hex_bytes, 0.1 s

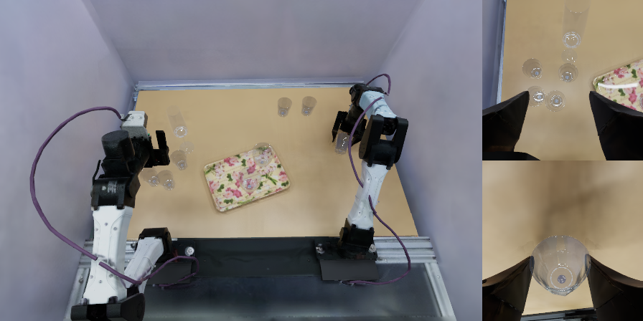R 410 923 595, 2 100 3, 92 -1 -39, 67. L -279 671 412, 1 48 88, 100 0 -1, 82. Camera 948, -1 88 48, 100 1 0

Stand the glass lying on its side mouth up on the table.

7FE7FC7FB800800800AF980080080080080080003F
